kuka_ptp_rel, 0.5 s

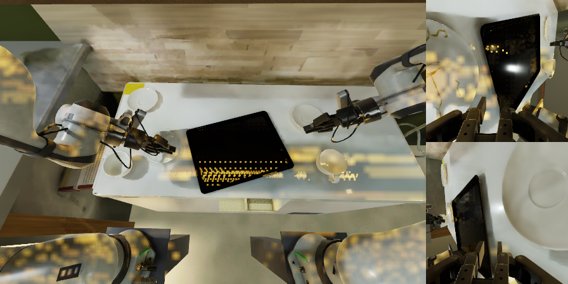R joints -19 35 -10 -116 49 103 -67, 467 -371 61, -7 80 -59, 4 -59 -81, 24. L joints 14 14 -4 -149 -64 121 69, 358 200 75, -5 -81 -59, -1 -59 81, 24. Camera 84 19 709, 44 2 -90, 2 -100 -1

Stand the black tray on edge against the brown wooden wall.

R: PTP_REL {A1 3.31, A2 -1.60, A3 1.81, A4 -3.63, A5 -2.28, A6 3.06, A7 -1.19}
L: PTP_REL {A1 -5.24, A2 -2.28, A3 -5.87, A4 -8.60, A5 -25.31, A6 6.33, A7 8.07}
L: GRIP(24.3)
